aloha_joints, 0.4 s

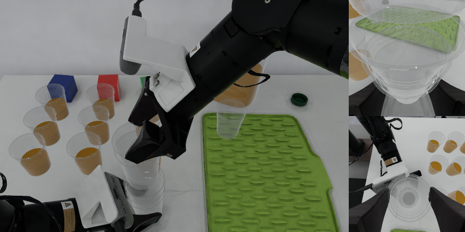R joints 37 105 -96 38 66 -66, 281 66 218, -4 64 -77, 100 5 -1, 58. L joints -16 110 -25 53 -59 -11, 280 70 30, 40 -80 -44, -89 -45 0, 52. Camera 27 19 511, 70 0 -71, 0 -100 0
[-0.273, 1.927, -0.439, 0.928, -1.034, -0.200, 0.59, 0.649, 1.839, -1.682, 0.659, 1.149, -1.160, 0.65]

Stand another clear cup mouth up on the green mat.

[-0.273, 1.927, -0.439, 0.928, -1.034, -0.201, 0.56, 0.650, 1.820, -1.699, 0.646, 1.163, -1.141, 0.62]
